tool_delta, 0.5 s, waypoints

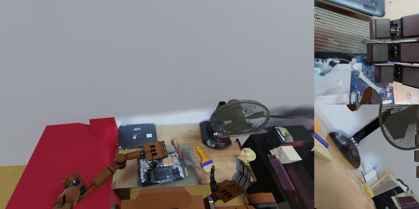R 424 1097 408, -6 36 93, -100 -5 -4, 114, tips -129 -30 147, -226 -162 111, -204 -195 108, -177 -221 95. L -16 1193 504, -25 97 3, 44 9 89, 10, tips -136 68 121, -117 89 116, -82 103 112, -60 128 102. Camera 1226, -1 74 67, 100 1 0

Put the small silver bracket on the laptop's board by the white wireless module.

R500498500500500500500t500500500i501500501m501501501r500500500 L500500502500499500499t500499501i500500501m500500500r500500500
